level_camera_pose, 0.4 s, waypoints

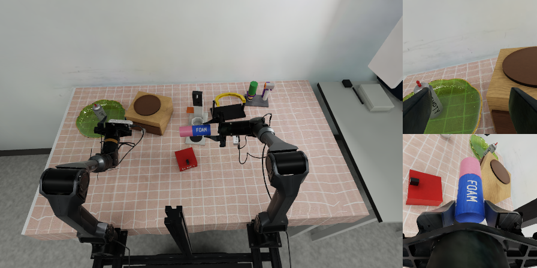R 26 784 542, -84 48 26, -8 -59 81, 46. L -366 775 588, -12 17 98, 97 25 7, 71. Camera 950, 0 83 55, 100 0 0
R507696386416548526492441581046 L408694397488517598597525507071

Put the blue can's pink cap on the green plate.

R507696385416548525491442581034 L440685381533516593572560464072
